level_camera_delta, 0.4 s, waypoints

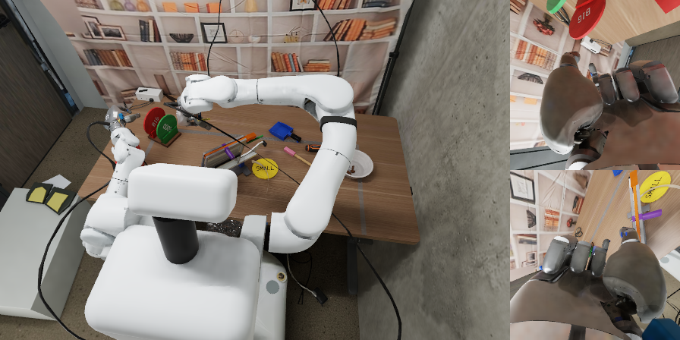R -180 732 768, 51 68 52, 81 -19 -56, 31, tips -65 -146 231, -60 -185 231, -31 -148 132, -10 -150 128, 9 -157 121. L -527 867 975, 26 71 66, -92 -4 40, 26, tips -58 152 217, -58 189 218, -28 156 122, -8 158 118, 12 163 109. Camera 1106, 0 79 61, 100 0 0

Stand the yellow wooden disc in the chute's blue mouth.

done
